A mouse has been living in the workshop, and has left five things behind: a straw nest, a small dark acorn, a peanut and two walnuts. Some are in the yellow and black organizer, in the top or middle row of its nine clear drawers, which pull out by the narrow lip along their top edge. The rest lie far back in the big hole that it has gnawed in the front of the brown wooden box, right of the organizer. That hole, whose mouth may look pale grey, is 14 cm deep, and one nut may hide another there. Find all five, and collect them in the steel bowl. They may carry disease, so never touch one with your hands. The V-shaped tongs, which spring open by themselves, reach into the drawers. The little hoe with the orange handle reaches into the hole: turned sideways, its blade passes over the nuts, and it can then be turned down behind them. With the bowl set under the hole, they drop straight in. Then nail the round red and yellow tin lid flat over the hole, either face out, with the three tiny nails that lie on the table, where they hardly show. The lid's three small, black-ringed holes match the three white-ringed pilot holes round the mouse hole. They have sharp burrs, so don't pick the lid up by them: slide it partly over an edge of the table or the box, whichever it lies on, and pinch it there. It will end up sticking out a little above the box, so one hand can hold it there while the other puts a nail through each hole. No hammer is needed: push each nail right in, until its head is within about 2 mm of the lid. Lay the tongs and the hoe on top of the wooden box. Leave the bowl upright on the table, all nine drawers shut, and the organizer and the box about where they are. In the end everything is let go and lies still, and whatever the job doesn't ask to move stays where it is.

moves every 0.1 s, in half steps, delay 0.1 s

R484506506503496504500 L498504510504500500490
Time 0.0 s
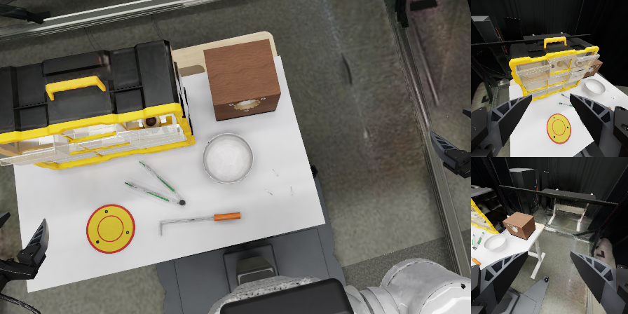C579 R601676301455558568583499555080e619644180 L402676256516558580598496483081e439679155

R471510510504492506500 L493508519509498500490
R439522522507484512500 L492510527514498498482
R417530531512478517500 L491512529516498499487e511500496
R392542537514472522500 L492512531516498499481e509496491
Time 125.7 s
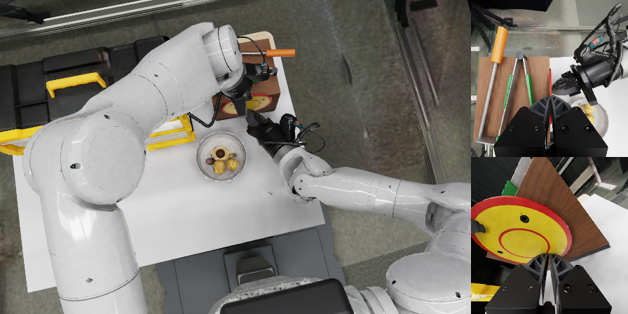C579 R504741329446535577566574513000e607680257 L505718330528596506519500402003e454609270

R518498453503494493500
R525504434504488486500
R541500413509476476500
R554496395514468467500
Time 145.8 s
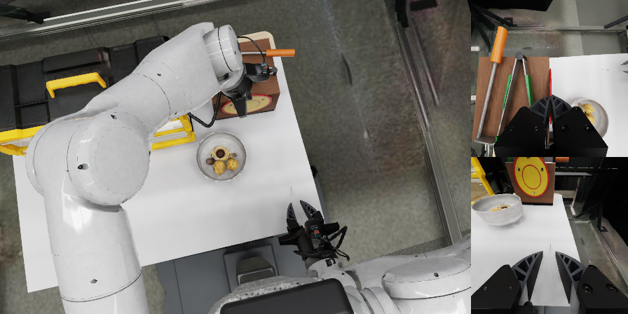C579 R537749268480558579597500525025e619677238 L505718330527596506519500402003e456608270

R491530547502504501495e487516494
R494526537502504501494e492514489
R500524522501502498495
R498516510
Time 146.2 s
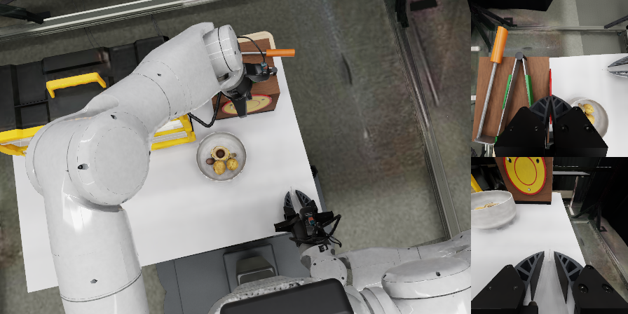C579 R536754275481558579597500523017e617679238 L505718330527596506519500402003e456608270

R500508509
R499506506
R499506506e501504485
R500504504500502500495e502502481
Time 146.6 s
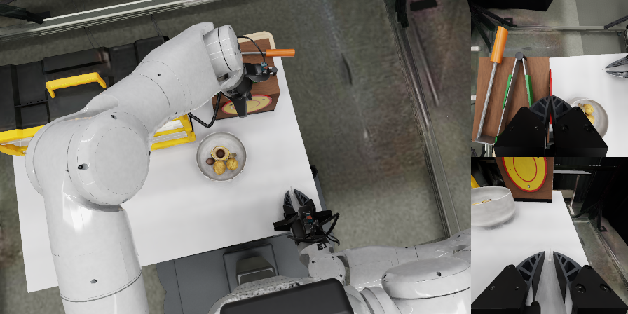C579 R536755275481557580597500523016e616680238 L505718330527596506519500402003e456608270

R504504502500502500495
R503504499500500500495
R503504499500500500495
R503504499500500500495
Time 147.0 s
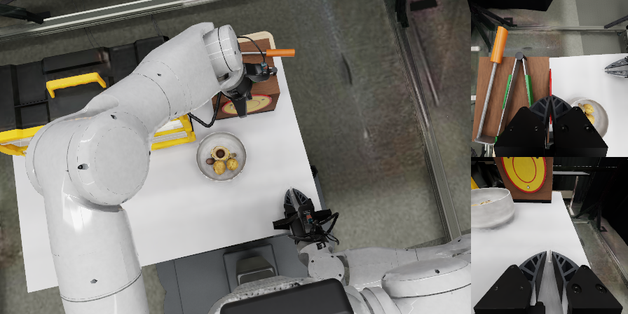C579 R536755276481557580597500522009e616680236 L505718330527596506519500402003e456608270

R503504499498500499495
R503504499
R503504499
R502504501
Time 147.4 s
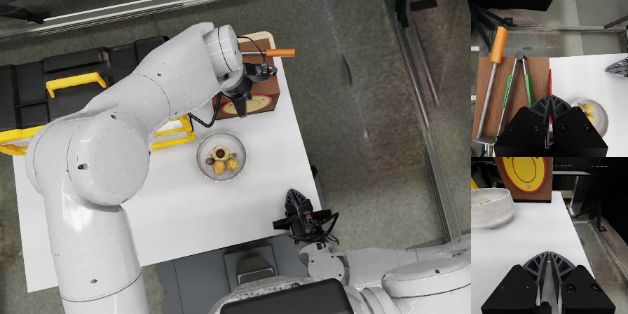C579 R536755276481557580597501522004e616680236 L505718330527596506519500402003e456608270

R502504501500500500507
R503504499
R503504499
R503504499
R503504499
R503504499
R503504499
R503504499
R503504499
R503504499
R503490499
R503476499
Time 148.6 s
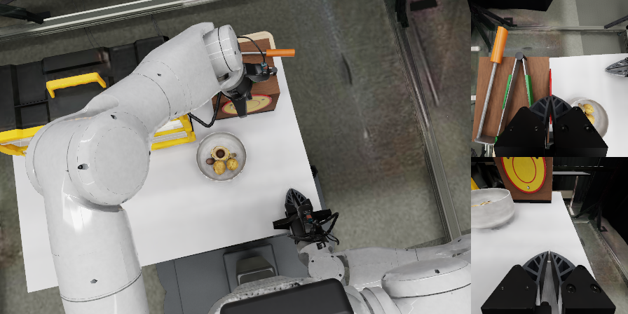C579 R536755276481557580597500522004e617680236 L505718330527596506519500402003e456608270

R499456511500500504500
R495446520500500509500
R486434549499500526500
R478428569497500543500
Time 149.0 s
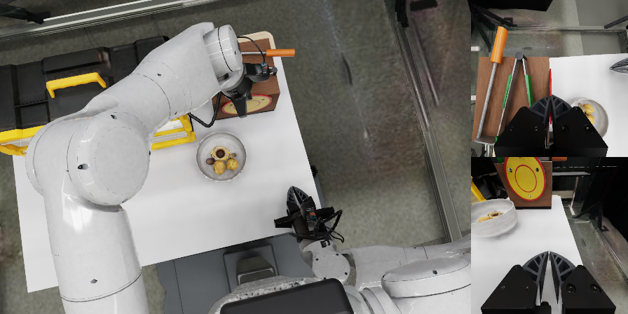C579 R534746279476558578597511523004e621674238 L505718330527596506519500402003e456608270

R479424587499500548500
R475428590498500550500
R473436595499502553500
R471444595499502553500
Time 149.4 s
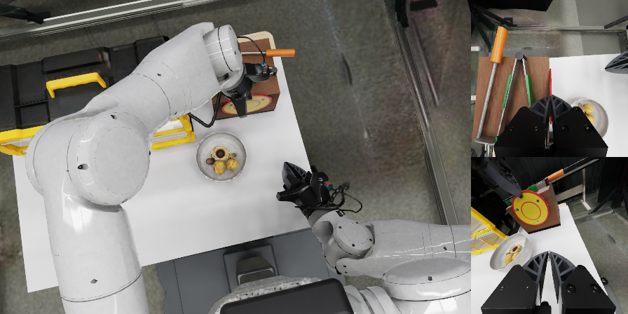C579 R528734293457549576588543521004e626665243 L505718330527596506519500402003e456608270

R473454595499502548500
R471460595498502546500
R471468586499502539500
R471476575501502536500
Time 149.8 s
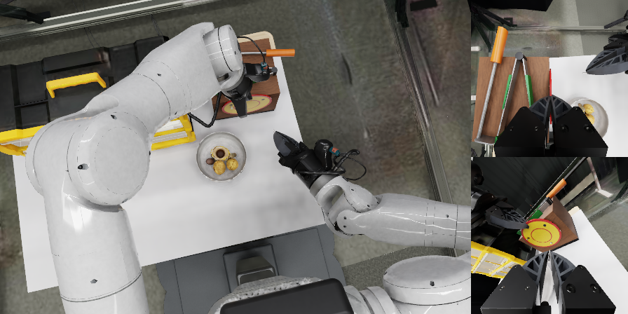C579 R521727310443534575567572518004e625663246 L505718330528596506519500402003e456608270

R479484559501502525500
R485490546500500513500
R490490535
R494492532
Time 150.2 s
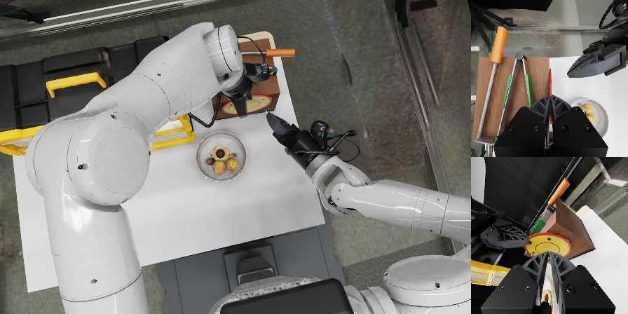C579 R517725321439526574555582517004e622667248 L505718330528596506519500402003e456608270

R495494520
R498492510
R498494504
R498494504
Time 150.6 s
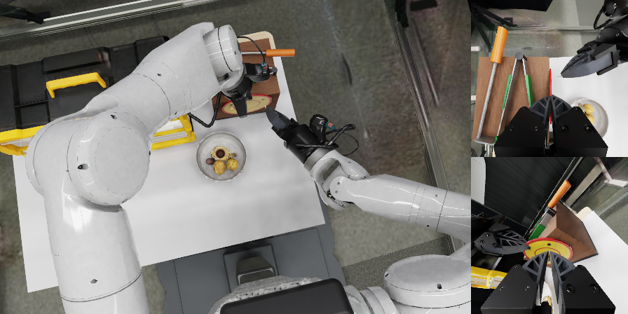C579 R517724323439525575555582517004e621668249 L505718330528596506519500402003e456608270

R498494504
R498494504
R498494504
R499494502
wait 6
R502502505
R500502509
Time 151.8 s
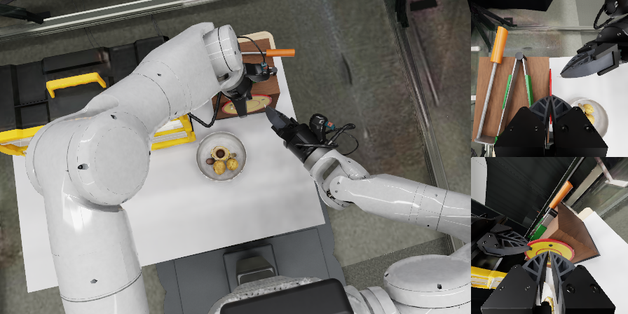C579 R517724324438525575554582518004e621668249 L505718330528596506519500402003e456608270

R500502509
R497502507
R497504505
R498502504
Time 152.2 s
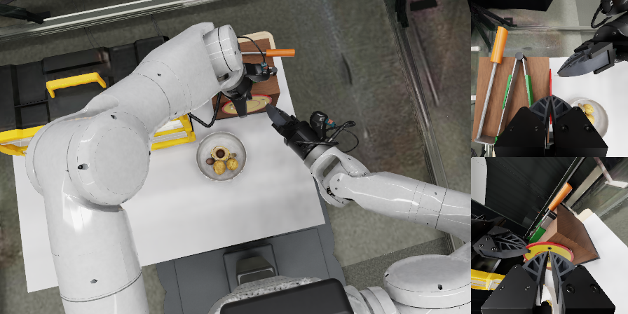C579 R517724325439525575555582518004e621668250 L505718330528596506519500402003e456608270

R498502504
R496500503
R496500505
R496502505
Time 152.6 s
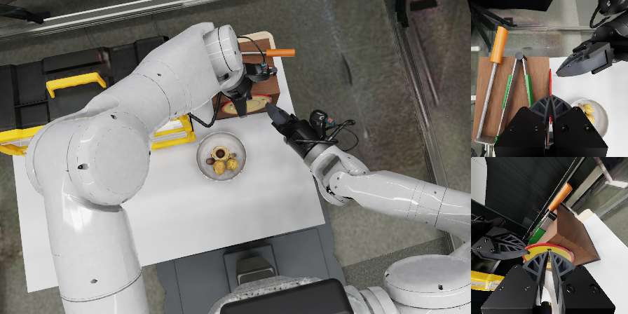C579 R517724326439525575555582518004e621669250 L505718330528596506519500402003e456608270

R498502508
R498502510
R497502507
R497502501500500500507
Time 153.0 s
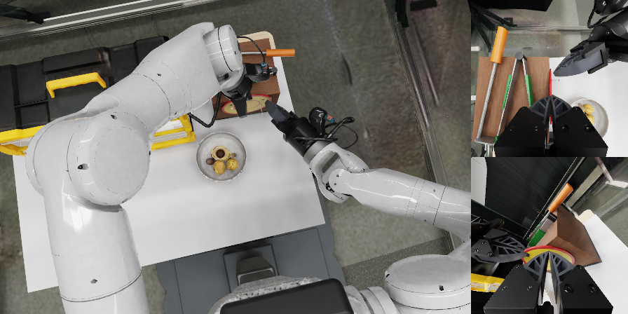C579 R516724328439525575555582518001e620669250 L505718330528596506519500402003e456608270

hold
hold
R500500500
hold
